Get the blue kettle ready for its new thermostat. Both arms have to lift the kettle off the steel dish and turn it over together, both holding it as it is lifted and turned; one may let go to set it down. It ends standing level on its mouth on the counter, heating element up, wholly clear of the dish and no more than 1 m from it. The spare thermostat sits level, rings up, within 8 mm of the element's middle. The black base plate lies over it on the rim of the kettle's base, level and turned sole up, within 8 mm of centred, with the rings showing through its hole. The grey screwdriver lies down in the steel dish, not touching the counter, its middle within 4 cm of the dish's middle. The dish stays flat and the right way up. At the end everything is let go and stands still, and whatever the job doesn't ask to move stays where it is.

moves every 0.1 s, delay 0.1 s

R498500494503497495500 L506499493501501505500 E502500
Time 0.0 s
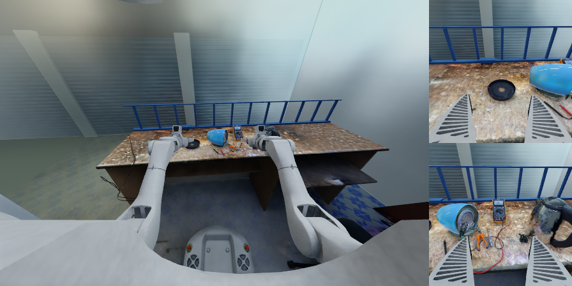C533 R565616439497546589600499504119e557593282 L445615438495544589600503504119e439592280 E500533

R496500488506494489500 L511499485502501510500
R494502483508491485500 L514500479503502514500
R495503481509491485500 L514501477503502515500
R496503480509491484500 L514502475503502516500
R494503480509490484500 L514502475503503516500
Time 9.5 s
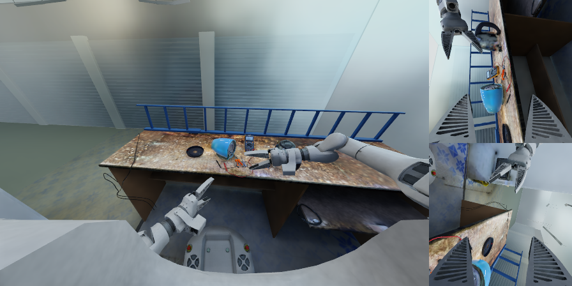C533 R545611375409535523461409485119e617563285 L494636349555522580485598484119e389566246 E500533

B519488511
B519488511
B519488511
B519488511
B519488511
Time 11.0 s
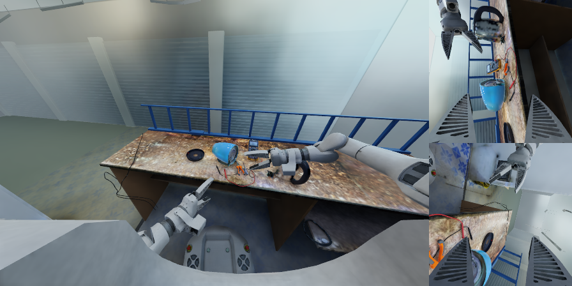C533 R548611378409535522461409485119e620563287 L497636351555522581485598484119e392566248 E500533

B518488511
B518488511
B519488511
B519488511
B519487510
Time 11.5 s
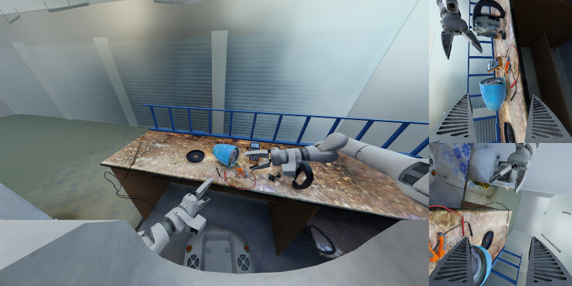C533 R550611381409535522462409485119e622563291 L499636354555522581485598484119e395566251 E500533

B519487511
B518487511
B518488511
B518488511
B518488511
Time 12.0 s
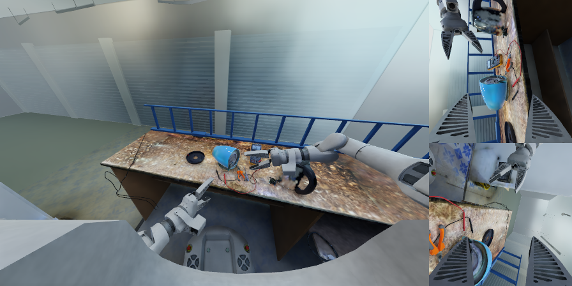C533 R548612379409535521462409485119e621564289 L497637351554522581485598484119e394567247 E500533

B518488510
B518488510
B518487511
B518487511
B518487511
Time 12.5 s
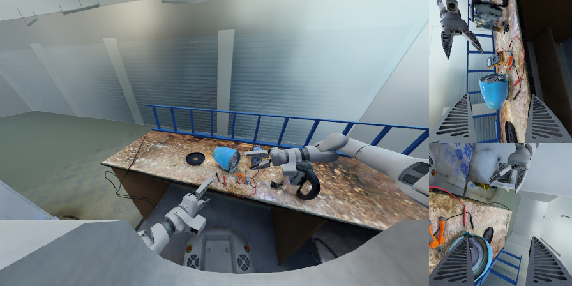C533 R543611379409535522462409485119e616563289 L492636352555522581485598484119e388566249 E500533

B519487511
B519488511
B519488510
B519488511
B518488510
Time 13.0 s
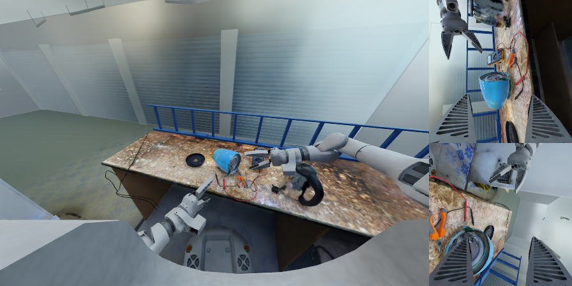C533 R544610379409535522462409485119e617562288 L493635351555522581485598484119e389565248 E500533

B518487511
B518487511
B518487511
B518487511
B518488511
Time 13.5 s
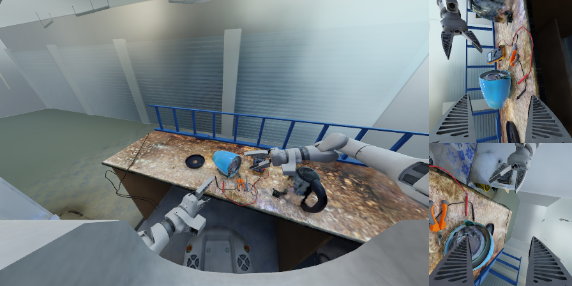C533 R545610378409535522462409485119e617562288 L494635351555522581485598484119e389565248 E500533

B518488511
B518488511
B518488511
B518487511
B518487511
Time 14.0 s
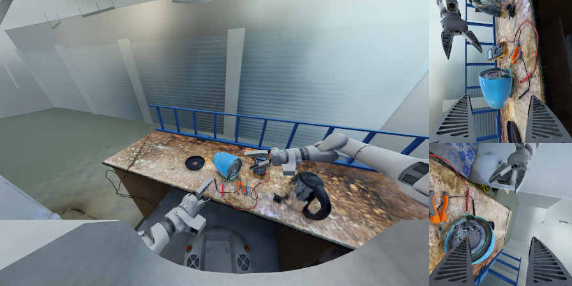C532 R546608380409535522462409485119e618561289 L495634352555522581485598484119e391563249 E500533

B518487510
B518487510
B518488511
B518488511
B518488511
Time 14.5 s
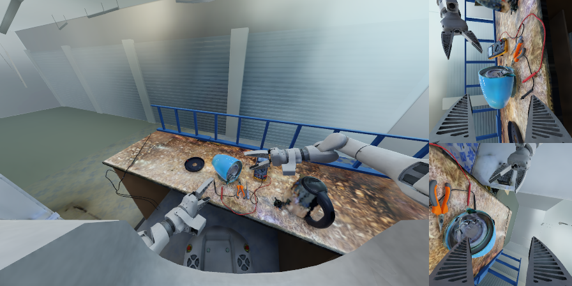C533 R546611378409535522462409485119e619564288 L495637351555522581485598484119e391566248 E500533

B518488510
B518487511
B518487511
B518487511
B518487511
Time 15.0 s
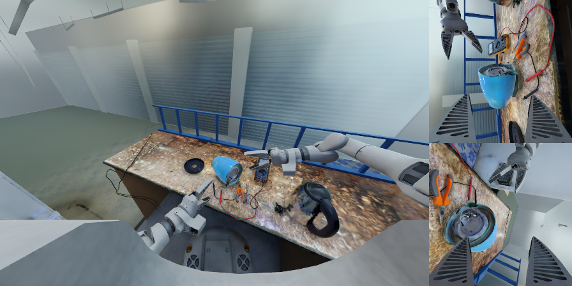C533 R545613380409535522461409485119e617566290 L493638353555522581485598484119e389568251 E500533

B518488511
B518488511
B518488511
B518488510
B518488510
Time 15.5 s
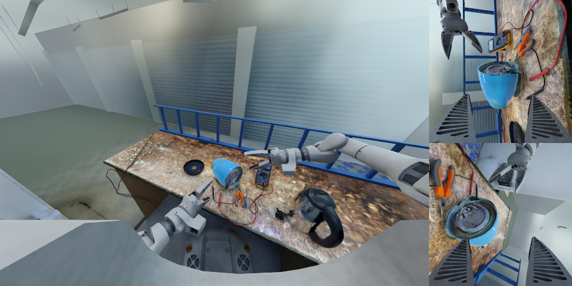C532 R547608381409535522462409485119e619561290 L496633353555522581485598484119e392563250 E500533

B519487510
B519487511
B519487511
B518488511
B518488511
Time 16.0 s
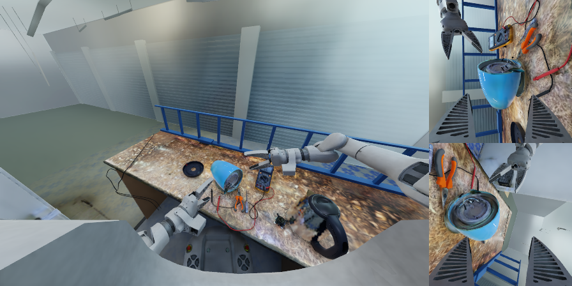C532 R547607377409535522462409485119e619560287 L496632350555522581485598484119e392562246 E500533

B518488511
B518488511
B518488511
B518488511
B518488511
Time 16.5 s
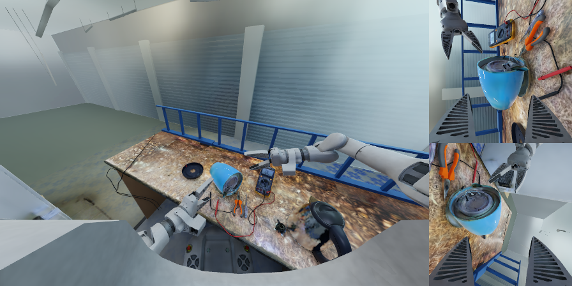C533 R547613379409535524461409486119e617565287 L495638353556522580485598485119e389568252 E500533

B519489511
B519489511
B515491507
B511494504
B507497502
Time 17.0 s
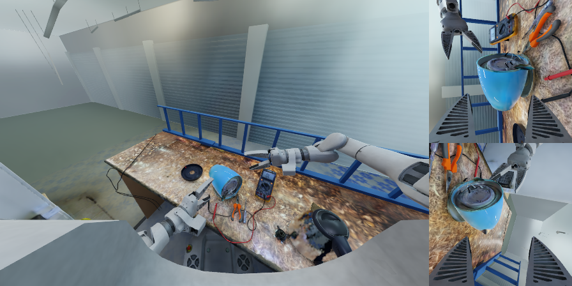C533 R546609378409535523461409486119e617562286 L495635351556522580485598484119e389565248 E500533

hold
hold
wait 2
R495508501 L500502504500497500500
R489517502500499500500 L500504508500495500500
R485527502 L501507513500493500500
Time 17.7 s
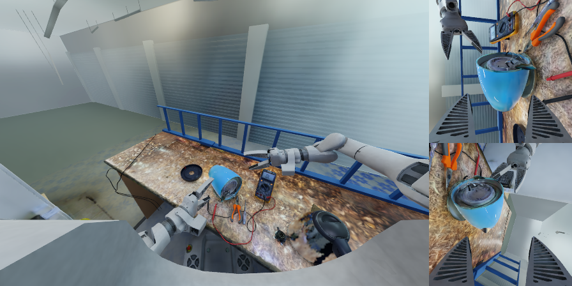C533 R544613373409535523461409486119e615564283 L494636347554522581485598484119e390568244 E500533

R482527504500499501500 L501507517501492500500
R482528504500498501500 L503506519501493500500
R481527505 L504505519501494500500
R479523507e484507511 L505503519500496500500
R477524505e484507510 L506503518
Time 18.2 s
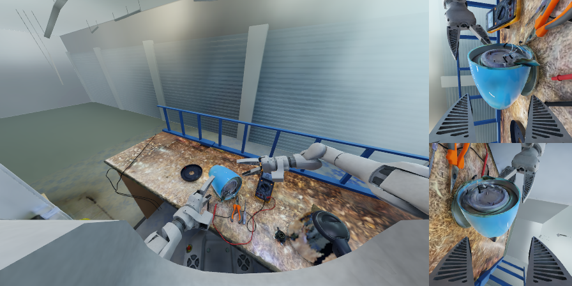C533 R534629374408535520462409485119e606569287 L496640356545522587486597482119e397577244 E500533

R478516508 L506501517
R479512507 L507502514
R482511505501499500500 L507501511
R490507503 L505500507
R492505503 L504500505
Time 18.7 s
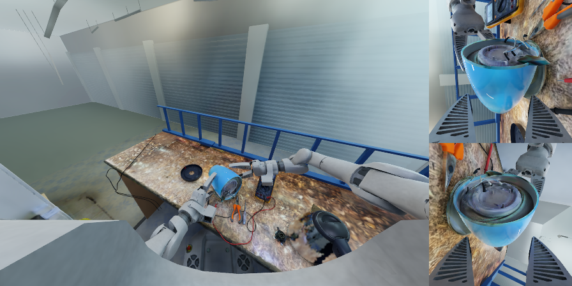C533 R526633377408534520463409484119e601572290 L499641361545522587486598482119e400580247 E500533

R492506503 L504501505
R491507502 L503501505
R493506502 L503501505
R494506501 L503501504
R495506501 L503501504
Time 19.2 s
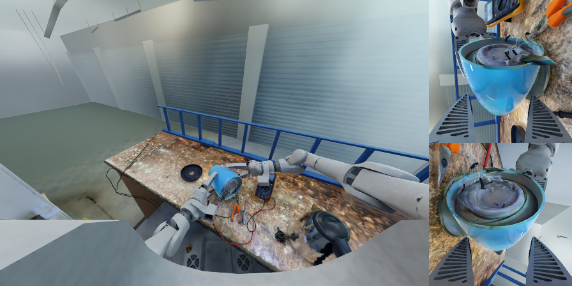C533 R523635377408534520463409484119e598573291 L500641363545522587486598483119e401581248 E500533

R495506501 L503501503
R496507501 L503501503
R497506501 L502500502
R499503501500500500495 L502500502501500500495
R500501500500500500495 L502500501501500500495
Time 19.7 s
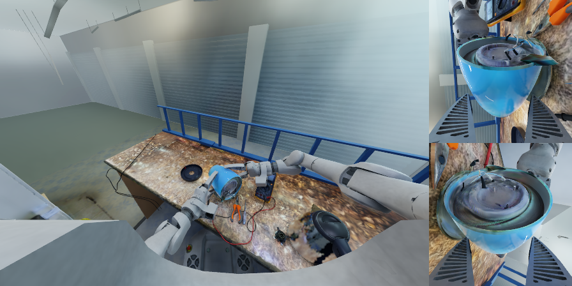C533 R521637378408534520463408484116e597573292 L500642364544522587486598483117e402581249 E500533

R500501500500500499491 L502499501500500500491
R500501501500500499491 L501498501500500500491
R500500501500500501491 L500498501500500500491
R499499500500500501491 L500499501500500500491
R498499499500500500491e503499499 L500499501500500500491
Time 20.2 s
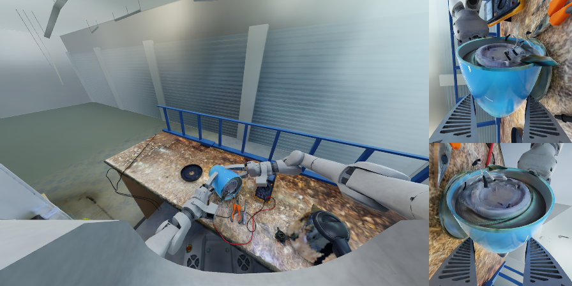C533 R521637378408535520462409484104e596573292 L500642364544522587486598483105e402582249 E500533

R498499499500500500495 L500499500500500500495
R498500498500499500491 L501500500500500500491
R497500498500499500495 L501500500500500500495
R497500498500500501495 L501500500500500499495
R497500497499500501495 L502500500500501499491
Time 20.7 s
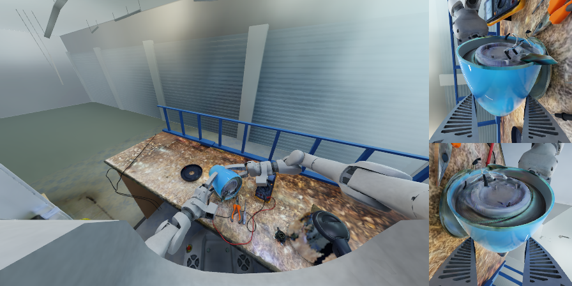C533 R522637379409535521462409484103e597573292 L500642364544522587486598483102e402582249 E500533

R497500497499499500506 L502500500500501500495
R497500497 L503499499500501500491
R497500497 L503499499500500500495
R497500496 L503500499500500500491
R497500496 L503500499500501499495
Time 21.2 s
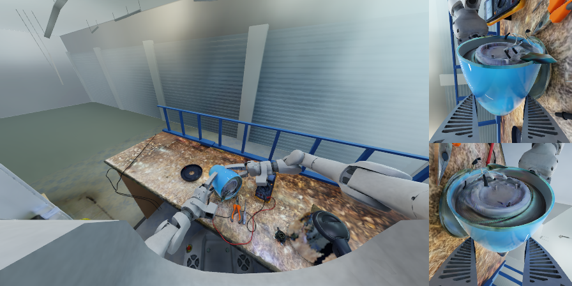C533 R522637379409535521461409484102e597573292 L500641364544521587486598483100e402581249 E500533

R497500496 L503500499500501499495
R497500496 L503500499500501500495
R497500496 L503500499500501500506
R497500496 L503500499
R497488495 L503487499
R497476495 L503475499499501499500
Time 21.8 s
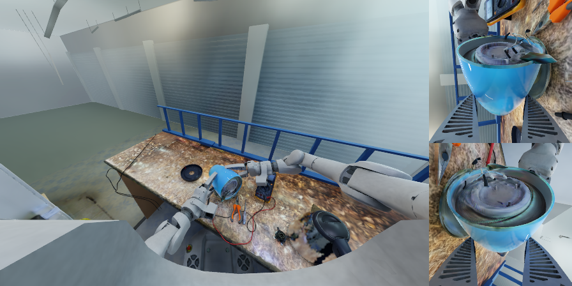C533 R522637379409536521460410484102e598572292 L500641364544522587486597482098e400580249 E500533

R496467492493501500500 L503466497495502497500
R497468488488503498500 L502465493490503496500
R497480483484503497506 L502475490486505495506
R497493479482503496500 L502488488483507494500
R497499479481504496500e510493497 L502495487482507494500
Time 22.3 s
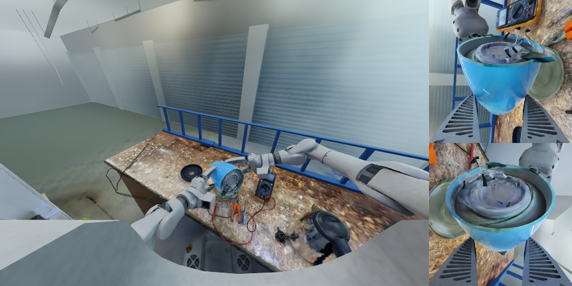C533 R522627375414547518454412509101e606569289 L499630360552538577492591460097e391568251 E500533

R497499480481504496500e513490497 L502495488483507494500
R498498483482504495500 L504494489484507493500
R497496485483504495500 L504492491484507493506
R497498484482504495500 L504493490483507494500
R497497484482504495500 L503494491484507494500
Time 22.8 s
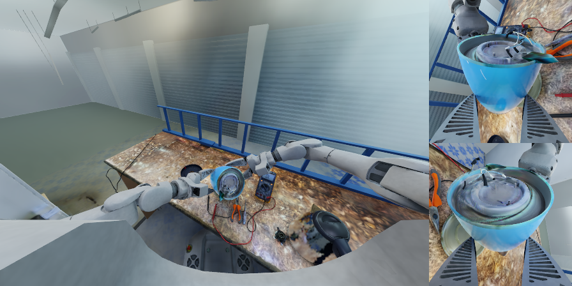C533 R523630368420559509448424539100e610565287 L498631355562553558496575434096e385556255 E500533

R496497485483504495500 L503494492484507493500
R496497486483505496500 L503494492484506492500
R496496486482505496500 L503493493484506493500
R496496486482505495500 L503494494483506493500
R496496487482505495506 L504494495483506492500e507512513
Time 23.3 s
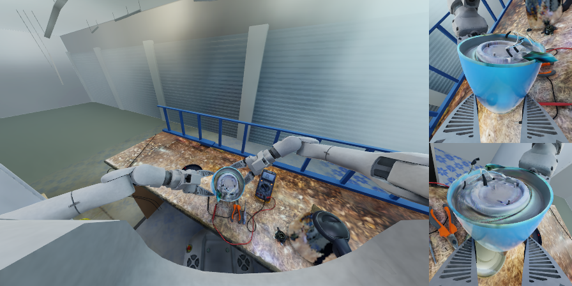C533 R524632359428569493446450568100e612562288 L498632348574561529494548413095e385554261 E500533

R496497486482505495500 L504495494483506492506e509514515
R496498486482505495500 L505496493483505492500
R496498485482506495500 L505496493483505492500
R496497486484505496500e499490509 L505495494485505493500
R496496489486504497500e499489510 L505494496487504493500
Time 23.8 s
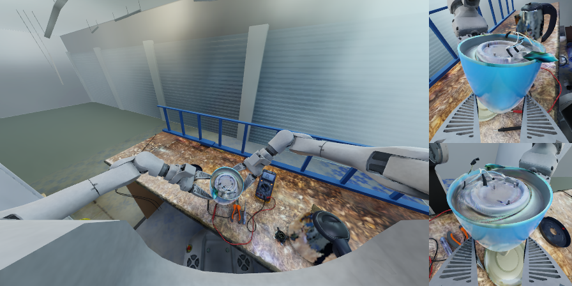C533 R524634350434571477449480584100e612559291 L497634342581558503489520403094e389558269 E500533

R496494494489503497500 L506493499490503494500
R496495498494502499500 L506493502495501496500
R495496497495502500500 L506494501496501496500e502494513
R496497494494502499500e500491506 L506495498494502496500e503493515
R493495495493503500500e500489508 L502493501495502496500
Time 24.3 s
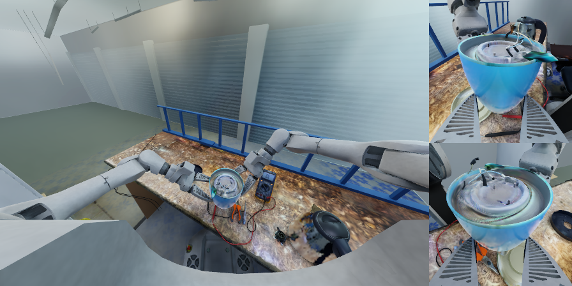C533 R525634347436571470452493588100e611556294 L497635340583555492486507401094e393560275 E500533

R494492498494502499500 L504491503495502495500
R496494496493502499500 L506493501494501495506
R496496496495501500500 L506494500496501497500e503493514
R495497498 L506495502e500491510
R492495501e500494504 L503492506
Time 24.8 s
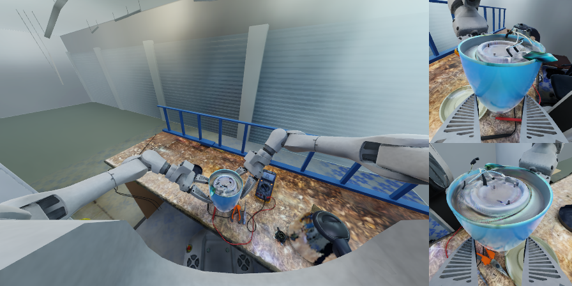C533 R526634345437570466454501589099e611554296 L498635339585552487484500401093e394559279 E500533

R493494501e501494503 L504492505
R493493502 L505492504
R493494501 L505493504
R493494500 L505493503
R493494500 L505493503
R493494500 L505493503
R493494500 L505493503 B501504494
R493494500 L505493503 B501507489
R493494500 L505493503 B502511484
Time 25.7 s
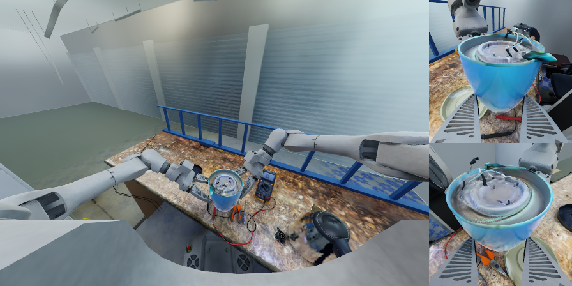C533 R525634345437570467454501589099e610553296 L497634339585552487484500401093e393558281 E500533

R493494500 L505493503 B501514482
R493494500 L505493503 B501515480
R493494500 L505493503 B500516480
R493494500 L505493503 B500516480
R494494500 L505493503 B500516480
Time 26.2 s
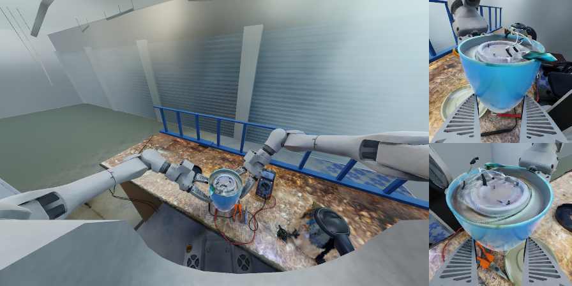C532 R528636351437570467455501589099e613554301 L500636345584552486483500401093e396559287 E500533

R494494500 L505493503 B500516480
R493494500 L505493503 B500516480
R493494500 L505493503 B500516480
R493494500 L505493503 B500516480
R494494500 L505493503 B500516480
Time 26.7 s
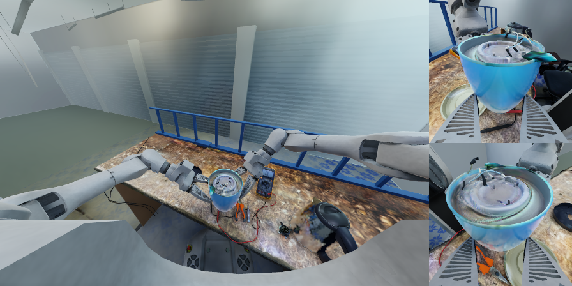C533 R526636353437570468456501590099e611555303 L498636347584552485483500402093e394560290 E500533

R494494500 L505493503 B500516480
R493494500 L505493503 B500516480
R493494500 L505493503 B500516480
R494494500 L505493503 B500516480
R494494500 L505493503 B500516480
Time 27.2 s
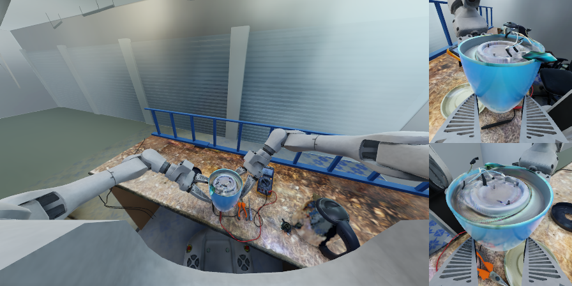C533 R525633351437570467455501589099e609551302 L497633345584552486483500401093e393556287 E500533

R493494500 L505493503 B500516480
R493494500 L505493503 B500516480
R494494500 L505493503 B500516480
R494494500 L505493503 B500516480
R493494500 L505493503 B500516480
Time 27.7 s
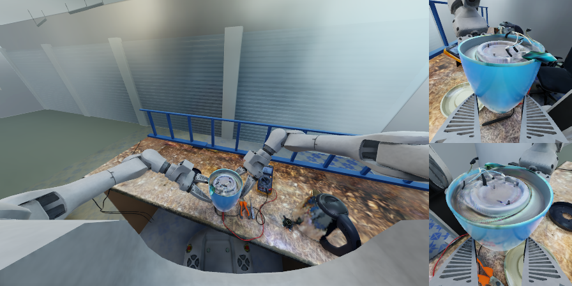C533 R524637347437570467455501589099e609556298 L496637341585552486484500401093e392561283 E500533

R493494500 L505493503 B500516479
R494494500 L505493503 B500516480
R494494500 L505493503 B499516480
R493494500 L505493503 B499516480
R493494500 L505493503 B499516480
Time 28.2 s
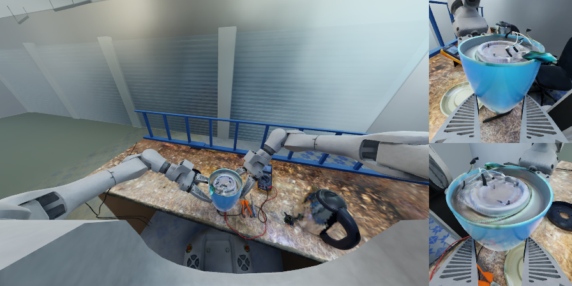C533 R527635346437570467455501590099e611554296 L499635340584552486483500401093e395559283 E500533

R494494500 L505493503 B500516480
R494494500 L505493503 B500516480
R493494500 L505493503 B500516480
R493494500 L505493503 B500516480
R494495500 L505493503 B499516480
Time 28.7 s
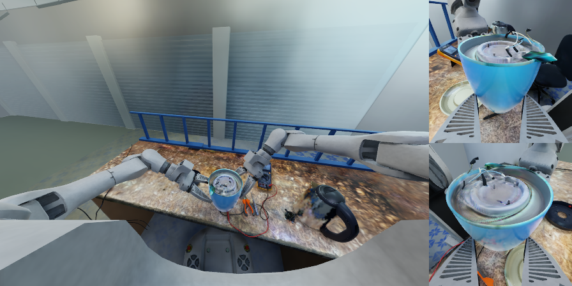C533 R522636349437570467455501589099e607555299 L494636343584552486484500401093e390560284 E500533

R494494500 L505493503 B499516480
R493494500 L505493503 B499516480
R493494500 L505493503 B499516480
R494495500 L505493503 B500516480
R494494500 L505493503 B500516480
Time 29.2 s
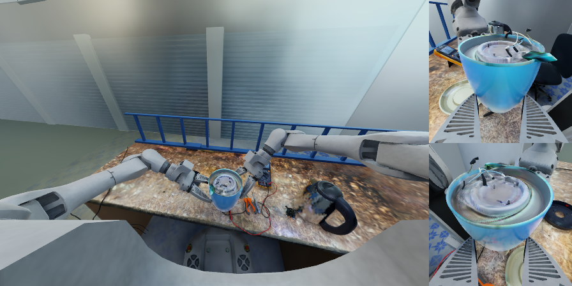C533 R523636349437570467455501589099e608555300 L495636343585552486484500401093e391560285 E500533

R493494500 L505493503 B500516480
R493495500 L505493503 B499516480
R494495500 L505493503 B499516480
R494494500 L505493503 B499516480
R493494500 L505493503 B499516479
